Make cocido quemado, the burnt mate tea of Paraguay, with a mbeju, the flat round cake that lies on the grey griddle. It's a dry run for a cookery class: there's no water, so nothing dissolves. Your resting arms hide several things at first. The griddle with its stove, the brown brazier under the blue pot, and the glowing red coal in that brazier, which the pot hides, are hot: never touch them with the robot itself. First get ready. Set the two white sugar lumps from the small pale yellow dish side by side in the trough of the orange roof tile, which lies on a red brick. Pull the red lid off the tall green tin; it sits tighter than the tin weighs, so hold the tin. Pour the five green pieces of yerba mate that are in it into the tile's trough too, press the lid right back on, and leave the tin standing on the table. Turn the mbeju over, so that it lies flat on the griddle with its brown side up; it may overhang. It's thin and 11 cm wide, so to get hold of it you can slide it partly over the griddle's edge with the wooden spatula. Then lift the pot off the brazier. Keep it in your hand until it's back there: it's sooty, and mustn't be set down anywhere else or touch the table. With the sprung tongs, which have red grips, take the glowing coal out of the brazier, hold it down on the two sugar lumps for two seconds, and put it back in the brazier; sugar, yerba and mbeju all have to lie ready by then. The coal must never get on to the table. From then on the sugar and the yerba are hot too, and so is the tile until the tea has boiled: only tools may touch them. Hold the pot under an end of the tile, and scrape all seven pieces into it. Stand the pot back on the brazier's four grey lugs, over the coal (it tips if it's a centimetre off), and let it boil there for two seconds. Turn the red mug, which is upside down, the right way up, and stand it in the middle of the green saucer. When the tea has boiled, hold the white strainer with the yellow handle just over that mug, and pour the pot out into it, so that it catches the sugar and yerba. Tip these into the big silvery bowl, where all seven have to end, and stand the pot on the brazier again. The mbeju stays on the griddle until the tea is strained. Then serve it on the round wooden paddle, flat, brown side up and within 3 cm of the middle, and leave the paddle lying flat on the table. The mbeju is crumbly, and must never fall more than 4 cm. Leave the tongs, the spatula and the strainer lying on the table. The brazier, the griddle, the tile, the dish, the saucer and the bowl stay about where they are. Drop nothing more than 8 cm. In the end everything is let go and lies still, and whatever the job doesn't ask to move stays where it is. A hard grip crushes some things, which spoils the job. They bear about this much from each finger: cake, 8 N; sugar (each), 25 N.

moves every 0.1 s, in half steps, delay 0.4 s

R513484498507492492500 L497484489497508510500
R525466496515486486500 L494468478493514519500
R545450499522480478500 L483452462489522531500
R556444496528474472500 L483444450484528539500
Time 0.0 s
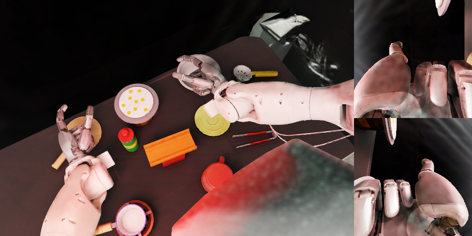C566 R502666368400503510491447416095e609616312 L433665334531493595417547530096e439625211

R573440499532470470500 L474442434481530544500
R582444495533468468500 L473444424482534547500
R590448493534468466500 L468450416482534547500
R593452492536468466500 L470456413482534547500
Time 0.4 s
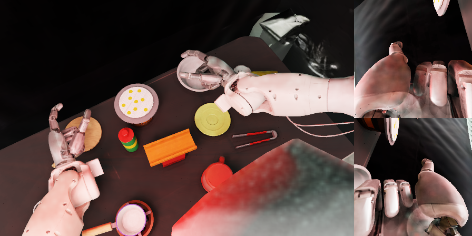C566 R509659366401515497496459409095e617608312 L432658328544506590415534539096e434616205

R595458493536468466500 L470462413482534547500
R596464491534468466500 L470466413482534547500
R590466493534468466500 L473470417482536547500
R586470492534468466500 L475472420482536547500
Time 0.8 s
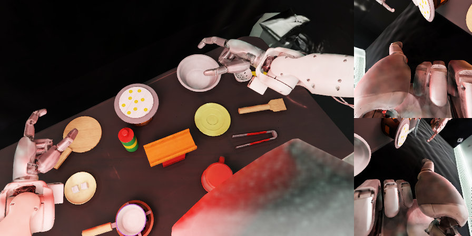C566 R526648364411542480513482403095e632595307 L428647312558536573420512558096e428600189

R572472492532470470500 L479474434484532544500
R562476493530472473500 L481476442485530542500
R547480495523476476500 L488482458488524532500
R534484497518482481500 L489486471490518524500
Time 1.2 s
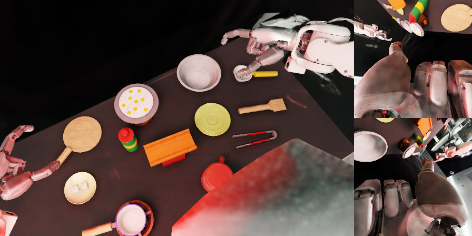C566 R545641361432569475536501407095e643589298 L422641293557566549438496578096e429591175

R516490500510490492500 L495492485495510513500
R504496500 L499496497
hold
hold
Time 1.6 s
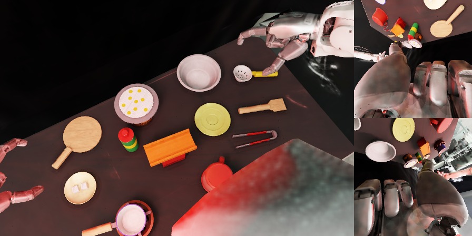C566 R557637360452585478554509417095e647588293 L419637282544585530457490590096e430589170

hold
L506526501495500509484
L512552503489500519484
L522584506484500528474
L526606506480502534481
L531620507478504538473
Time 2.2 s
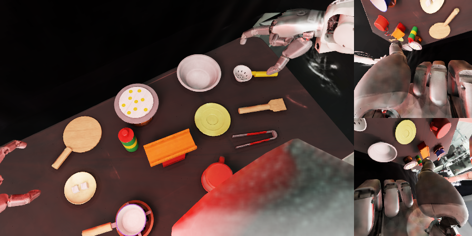C566 R558636360454586479557510418095e648588293 L419637281540587528460490591092e430589170

L532626509478504541482
L530622508477506542487
L529616506476506541500
L521594503479506536500
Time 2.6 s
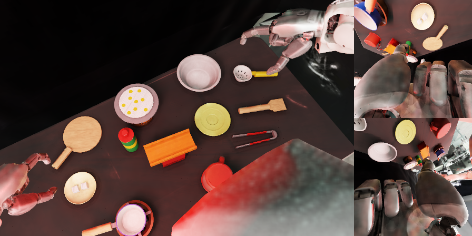C566 R558636360454586479557510418095e648588293 L423657282519597515462493592053e429590174

L517572503484506530500
L508536502491504516500
L504510500
hold
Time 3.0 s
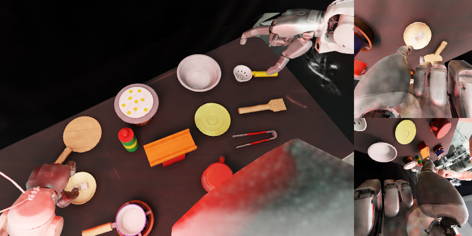C566 R558636360454586479557510418095e648588293 L428681283489599498467498594034e427595187

hold
hold
L503506499500506500500
L504514498500512500500
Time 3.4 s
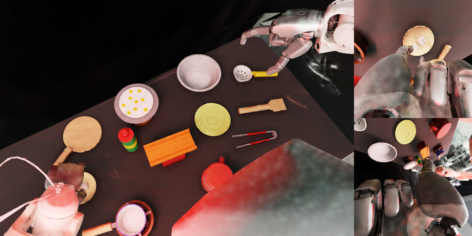C566 R558636360454586479557510418095e648588293 L430688284479597493469500595034e427597193

L503528499500506500500
L502538501
L502534501
L500528500
L500514500502502501481
L502504501502502501481
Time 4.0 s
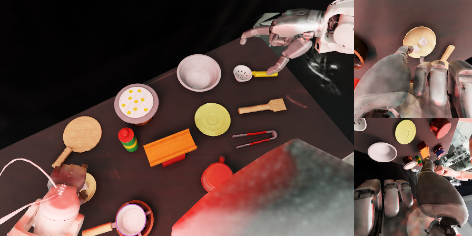C566 R558636360454586479557510418095e648588293 L430693283478597494473501596034e427598194

L500500500500500500494
hold
hold
hold
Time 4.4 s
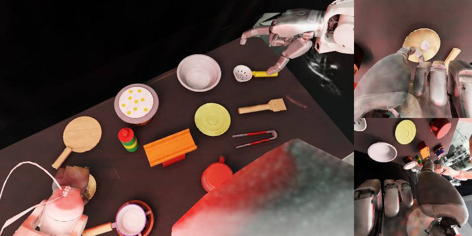C566 R558636360454586479557510418095e648588293 L430697283478597494474500597018e427600197

hold
L503476502500502500500
L507452504500506500500
L534444518500528500500
L564446529500550500500
L591448539501562498500
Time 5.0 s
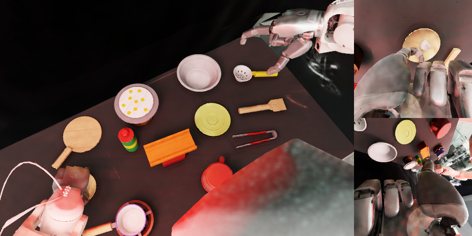C566 R558636360454586479557510418095e648588293 L430696283478597494474500597015e427600196

L604450548503566499500
L613456553502566501500
L616460552500564500500
L617464553500566500500
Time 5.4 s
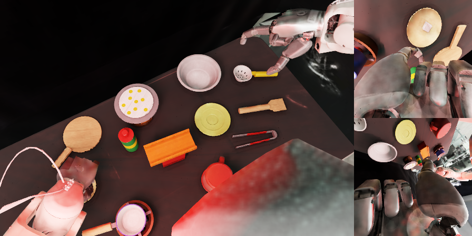C566 R558636360454586479557510418095e648588293 L440685288478597500501500600015e427595197

L619468554500566500500
L609478548500566500500e537466603
L598486542502564501500e547460602
L571492530502552501500
